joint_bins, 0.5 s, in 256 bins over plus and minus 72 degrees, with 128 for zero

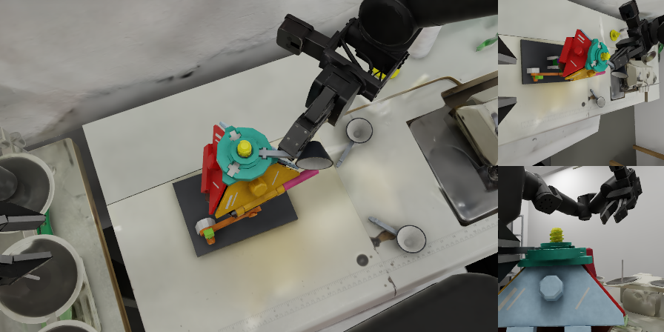R joints 74 -148 -33 -82 -121 41 86, 343 -100 237, -48 88 1, 2 2 -100, 8. L joints 47 88 59 -130 51 28 -70, 318 222 335, -6 -70 -71, -100 9 0, 34. Camera 148 47 799, 32 -14 -94, -39 -92 0

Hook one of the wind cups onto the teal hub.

121 167 132 80 96 100 77 0 128 128 128 128 128 128 128 85
